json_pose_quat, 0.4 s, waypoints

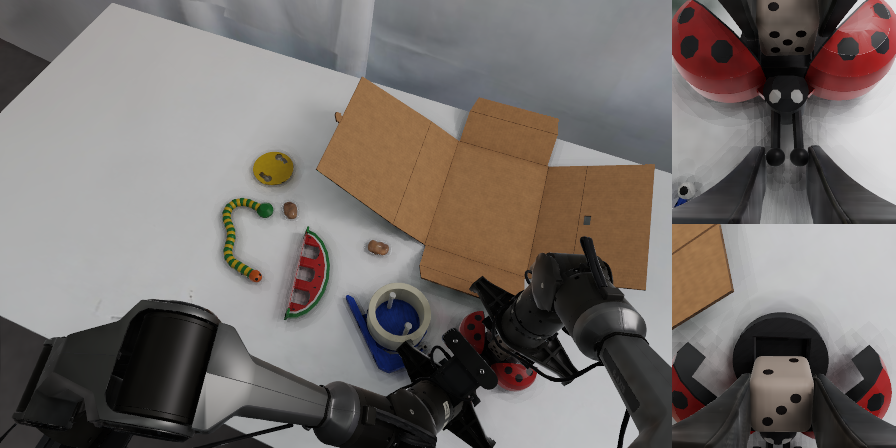R 302 -192 47, 0 0 -100, -47 -88 0, 29. L 232 -153 18, 55 -32 -77, -50 -87 0, 22. Camera 26 -50 732, 45 20 -87, 41 -91 0
{"right": {"position": [0.302, -0.192, 0.047], "rotation": [0.001, 0.970, -0.243, -0.002], "gripper": 0.029}, "left": {"position": [0.232, -0.153, 0.018], "rotation": [0.088, 0.909, -0.241, 0.328], "gripper": 0.022}}

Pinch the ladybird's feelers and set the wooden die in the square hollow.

{"right": {"position": [0.303, -0.193, 0.034], "rotation": [0.006, 0.969, -0.245, -0.003], "gripper": 0.022}}
